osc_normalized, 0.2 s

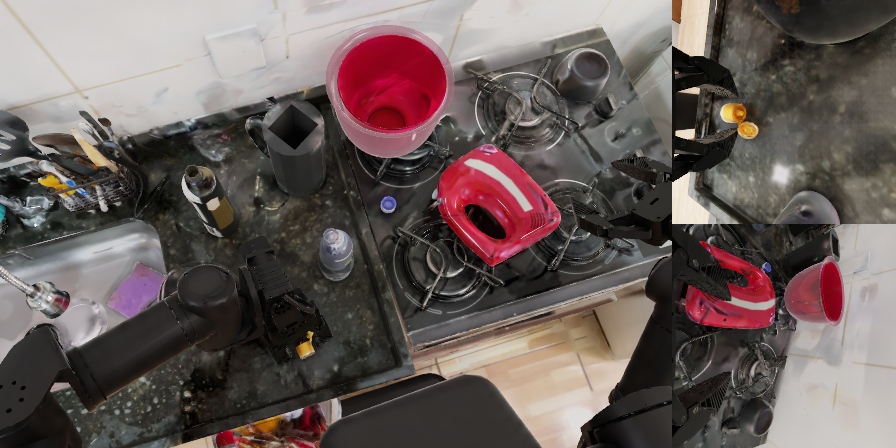R 375 -444 301, 75 30 -59, 38 -92 1, 95. L 250 73 134, -34 -7 -94, 18 -98 0, 45. Camera 156 45 1170, 28 -8 -95, -28 -96 0

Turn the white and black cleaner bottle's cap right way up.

[0.000, 0.000, 0.000, 0.000, 0.000, 0.000, -1.00, 0.003, -0.002, 0.008, 0.000, 0.000, 0.000, 0.07]
